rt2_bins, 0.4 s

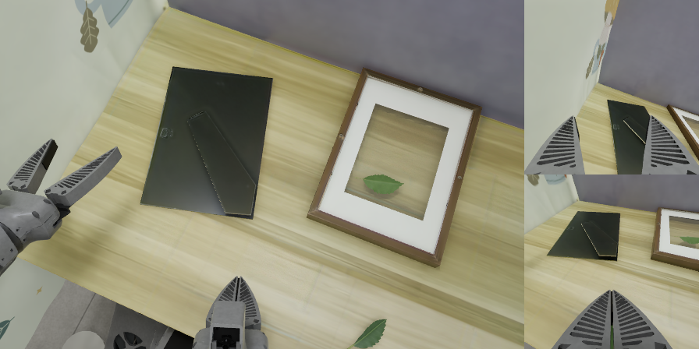R 268 -42 61, 66 25 -71, 36 -93 0, 0. L 352 261 156, 92 0 -39, 13 -94 32, 119. Camera 190 -117 831, 33 14 -93, 40 -92 0

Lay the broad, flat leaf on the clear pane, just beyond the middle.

0 128 128 128 128 128 128 255 128 128 128 128 128 128 3
